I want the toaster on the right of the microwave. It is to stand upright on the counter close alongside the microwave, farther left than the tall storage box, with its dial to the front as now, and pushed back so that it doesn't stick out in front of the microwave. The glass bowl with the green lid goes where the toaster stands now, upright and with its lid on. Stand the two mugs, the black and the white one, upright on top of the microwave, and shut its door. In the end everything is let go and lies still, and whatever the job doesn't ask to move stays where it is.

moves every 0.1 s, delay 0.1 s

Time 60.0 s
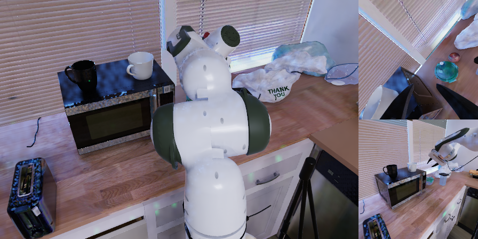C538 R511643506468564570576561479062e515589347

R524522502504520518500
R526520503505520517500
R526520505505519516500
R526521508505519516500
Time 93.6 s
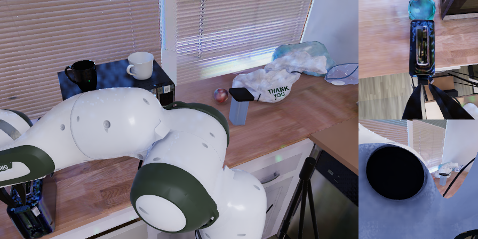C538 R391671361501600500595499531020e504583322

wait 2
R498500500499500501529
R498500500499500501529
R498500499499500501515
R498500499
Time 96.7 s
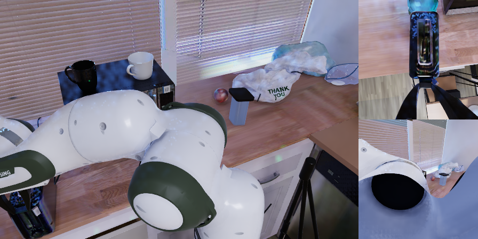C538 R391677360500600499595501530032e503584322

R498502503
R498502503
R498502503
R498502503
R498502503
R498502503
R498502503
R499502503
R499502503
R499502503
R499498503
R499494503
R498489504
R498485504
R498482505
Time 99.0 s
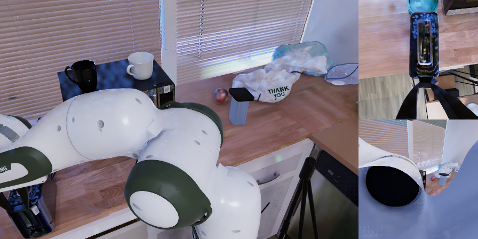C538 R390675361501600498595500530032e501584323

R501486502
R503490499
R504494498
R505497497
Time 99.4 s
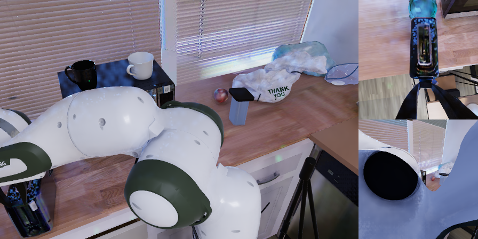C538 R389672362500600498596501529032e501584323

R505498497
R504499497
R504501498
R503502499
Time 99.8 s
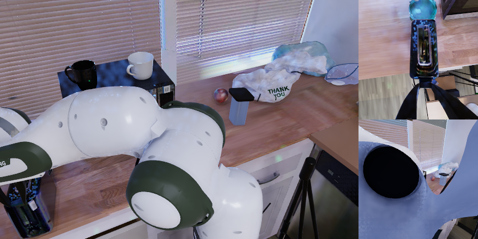C538 R389671362500600499595501530032e502584323

R503503499
R502503500
R502503500
R501503500
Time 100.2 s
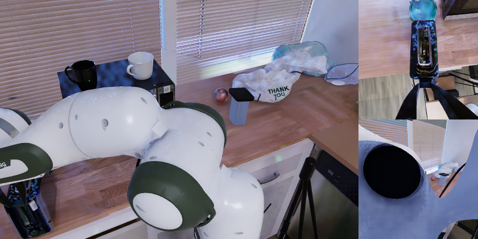C538 R390671361500600499595500531032e502584322

R501503500
R501503500
R501503501
R501503501
R500503501
R500503501
R500503501
R500502501
R500502501
R500502501
R503502502500499500490
R506502502500497500490
R515502504500492500490
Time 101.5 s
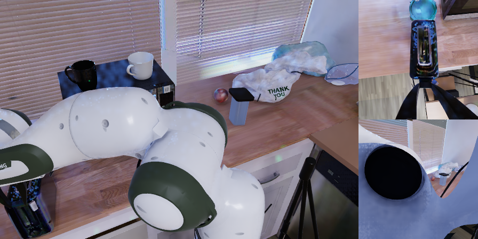C538 R390671361500600499595500531032e503584322

R522502507500487500490
R531501510500482501490
R536500513500479501490
R539498515499478502490
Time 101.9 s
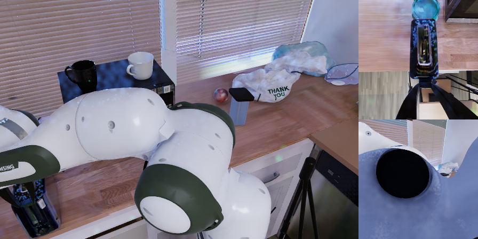C538 R396672363501600500590499543032e506583320

R539497516498477502490
R539495517498477502490
R538494516498477502490
R535493517498477502490
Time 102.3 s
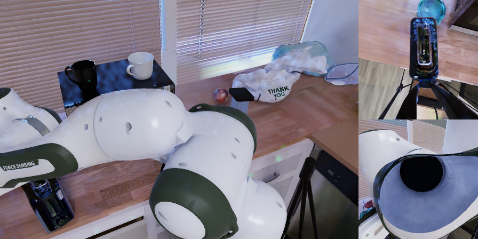C538 R408673370502600501577498564032e512582317

R532492518498477502490
R528491520498476502490
R526491522498476502490
R523490525498475503490
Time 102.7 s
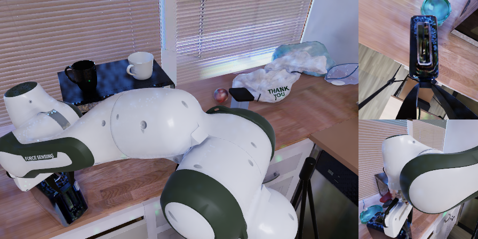C538 R419674378502600501560498580032e517581315

R520490527498474503490
R518489529499474503490
R515489530499474503490
R511488532500473502490
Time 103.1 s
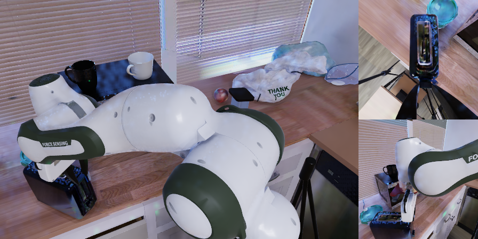C538 R427674387502600499540500592032e519581316

R508488535500473502490
R504488538501473502490
R500488542501472501490
R495489546501472501490
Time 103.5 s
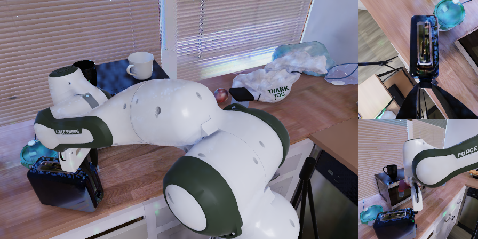C538 R433674396501600498517501599032e519581318

R492489549501472501490
R490490551501473500490
R488490551501473500490
R486490551501473500490
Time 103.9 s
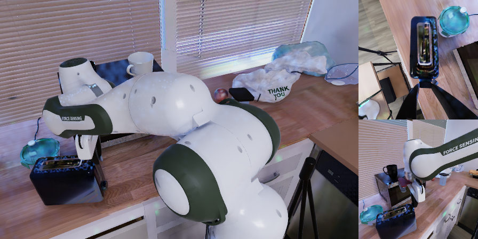C538 R434674408500600499491501600032e516582323

R485490551501473500490
R491490553500473499490
R497489555500474499490
R498489543500481499490
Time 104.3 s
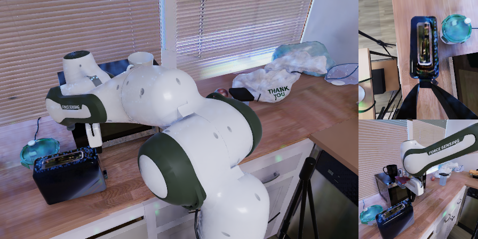C538 R433674420500600500466500594032e510584330

R510489537500488500490
R519489532500493500490
R526488530500495500490
R533487530500496501490
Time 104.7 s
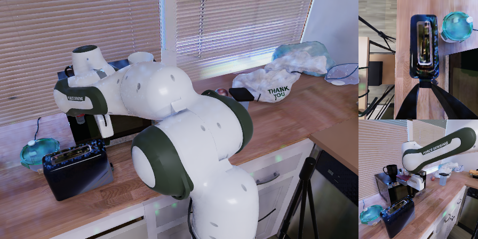C538 R438675430501600500456501590032e508585334

R535487530500496501490
R535487529500497501490
R535486528500497501490
R535486527500497501490
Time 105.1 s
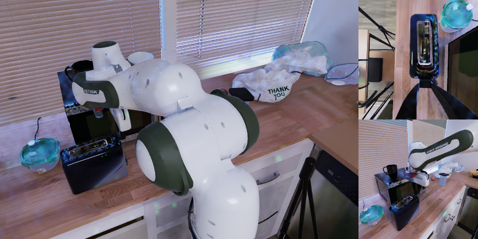C538 R451675438502600500456501590032e509585336

R535486526500497501490
R535486527500497502490
R535486527500497502490
R535486528500497502490
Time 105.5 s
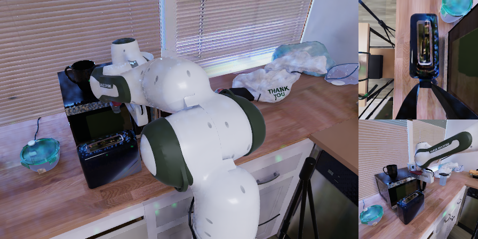C538 R464675444502600499456502590032e512585337

R534486528500497502490
R534486530500497502490
R532487530500497502490
R532488532500497502490
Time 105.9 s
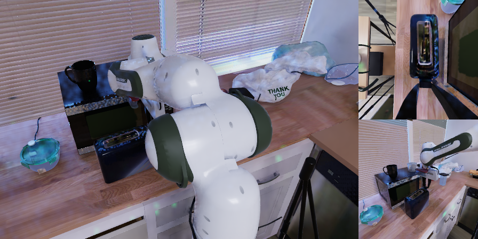C538 R477674450502600499456501590032e514585338

R532489533500497502490
R531489534500497502490
R532489535500497502490
R532489535500497502490
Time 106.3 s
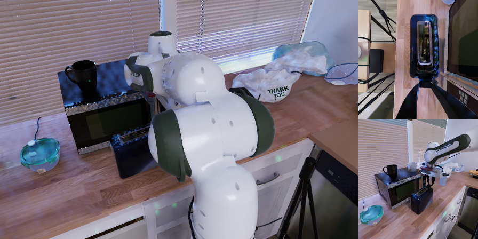C538 R490674456502600499456502590032e515586340

R529489534500497502490
R519488529500497502490
R514488527500497502490
R509488524501497502490
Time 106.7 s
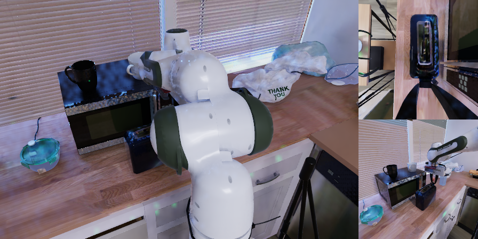C538 R502674462503600499456502590032e515588344

R508488523501497502490
R507488522501497502490
R505488521501497503490
R504488520501497503490
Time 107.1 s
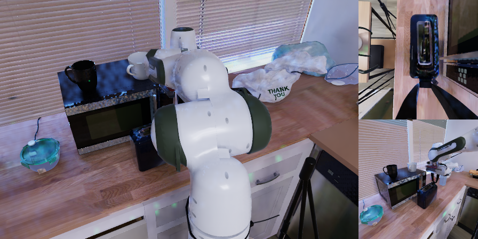C538 R506674465503600499455502589032e515589347

R502489519501497502490
R499488518501497502490
R499488518501497502490
R500488518501497502490
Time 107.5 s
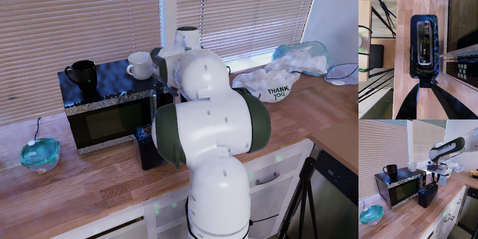C538 R509674466502600499455502589032e515589348

R500488518501497502490
R498488517501497502490
R496488516501497502490
R494489515501497502490
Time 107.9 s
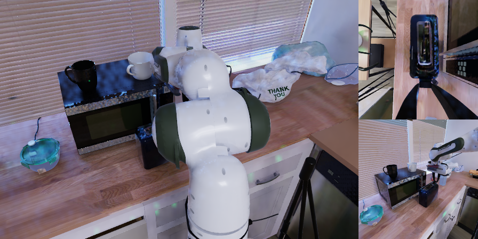C538 R511674467503600499455502589032e515590349

R493489514501498502490
R493489513
R493488511
R493489509
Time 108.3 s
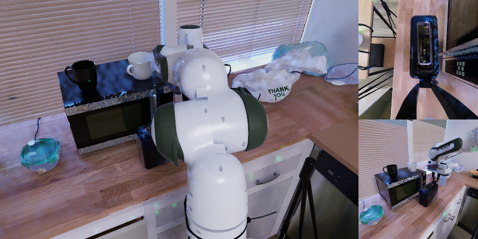C538 R511674469502600498453503588032e515591351

R494491505
R496495502
hold
hold
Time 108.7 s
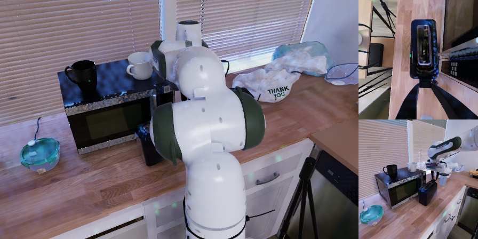C538 R509671471501600499453501588032e514592352

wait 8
R503502501
R506501503
R518501511500499500490
R530501519
R532500521
R539500527501496499490
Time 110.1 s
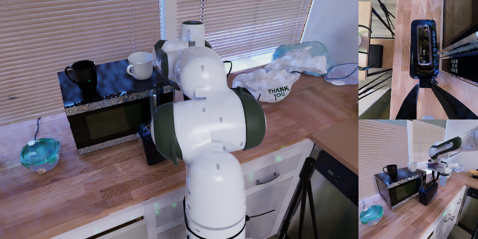C538 R512671472500600499455501589032e515592352

R543499530500495499490
R545499531500494499490
R548499530499495498490
R549499529498496498490
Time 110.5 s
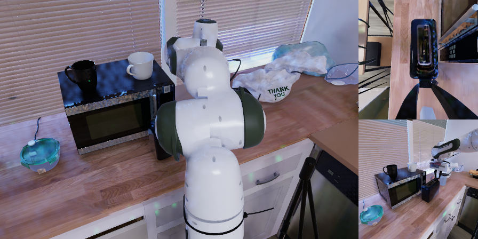C538 R523672479499600501456498590032e516595358

R548499526498496498490
R549499520497499498490
R551499514497502499490
R551499508497504499490
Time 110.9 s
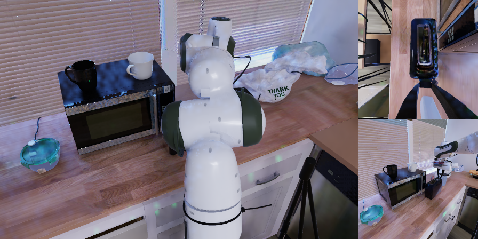C538 R536672485500600502458498591032e518600364

R552499502497506499490
R552498496498508499490
R551498492497509499490
R551498488497511499490
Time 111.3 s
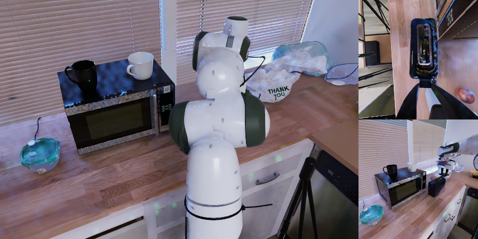C538 R551672486500600502467498595032e522603367

R551499486497512499490
R550500484497512499490
R547501479497514500490
R545502474497516500490
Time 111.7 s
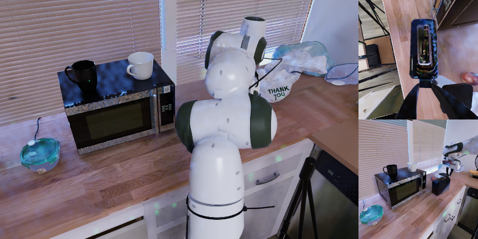C538 R565671483500600502481498598032e526602367

R538502473497515500490
R527501467498516501490
R518499462498517501490e506478472
R508498456499519501490
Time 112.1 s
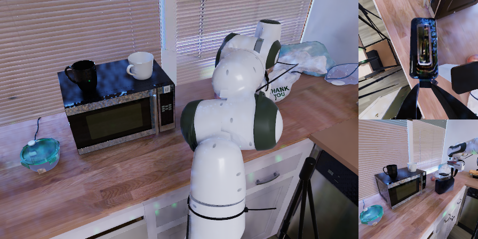C538 R576672476500600500500500600032e528601365

R502497452499520500490
R497496449499521498490
R493495448499521498490
R489496448499520498490
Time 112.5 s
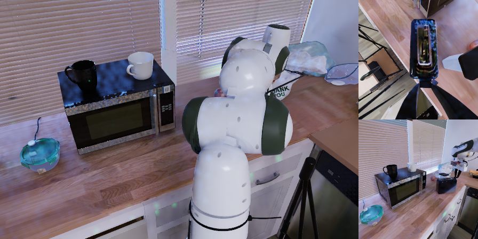C538 R577672466498600500524500597032e529594356

R487497448499520498490
R486497449498520498490
R484497449498520497490
R482497451498520497490
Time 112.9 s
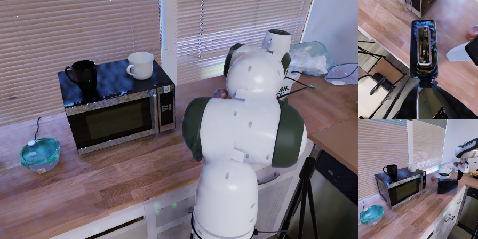C538 R573672454497600501548501588032e529588343

R481497452498520497490
R480497453498519497490
R479497454498519497490
R477496457498519496490
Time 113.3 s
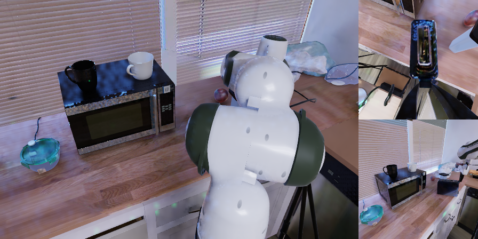C538 R566672443496600500569502573032e530584331

R477496460498518496490
R483496468499512496490
R486496472499509496490
R489496476499507496490
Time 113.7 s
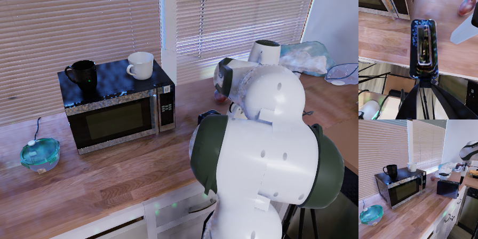C538 R559672435496600500582503556032e532582320

R490495478498507495490
R492495480498505495490
R496495483498503495490
R499495483498501495490
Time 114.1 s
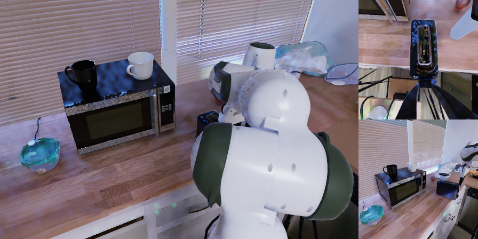C538 R554672432495600501588504547032e532582316

R499495484498501495490
R499495483498502495490
R498495483498502495490
R500495484498501495490
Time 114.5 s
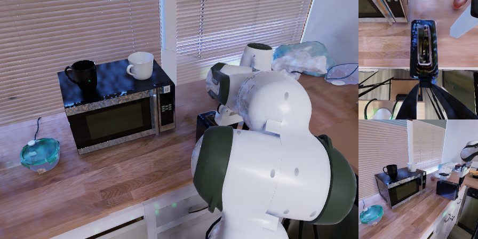C538 R551672430495600501591504542032e532582314

R503495485498499495490
R505495486498498495490
R506495487498497495490
R507495488498497495490
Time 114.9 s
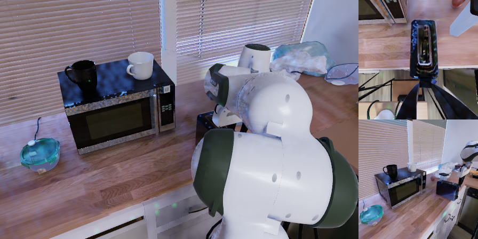C538 R550672430495600501592504539032e532581312

R507496488498497494490
R506496489498497495490
R505496491498498497490
R504497494
